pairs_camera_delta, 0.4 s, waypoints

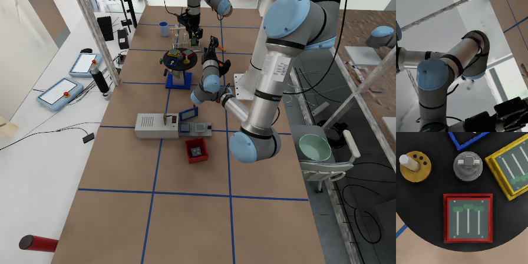R -27 -601 1318, -1 56 83, -65 -63 41, 67. L 58 -470 1065, -2 -85 52, -43 48 77, 72. Camera 1048, 1 -55 -83

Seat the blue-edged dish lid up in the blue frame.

R: position x=+0 y=+0 z=+0 grip=+1 | L: position x=-31 y=+97 z=+34 rotation rx=-12.8 ry=+24.0 rz=-30.8 grip=+1
